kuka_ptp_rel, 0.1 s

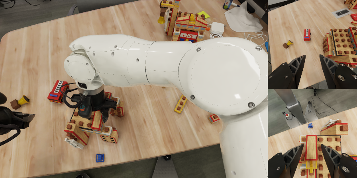R joints 21 -84 -38 -70 42 -21 69, 414 26 183, -24 11 -96, 42 91 -1, 49. L joints 5 -13 -6 -113 -108 57 23, 457 255 223, 46 -21 -86, -41 -91 0, 41. Camera 171 -46 744, 50 -12 -86, -24 -97 0

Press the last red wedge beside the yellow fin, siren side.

R: PTP_REL {A1 1.22, A2 0.73, A3 0.41, A4 -0.06, A5 0.65, A6 -0.41, A7 1.42}
R: GRIP(49.0)
L: GRIP(42.1)
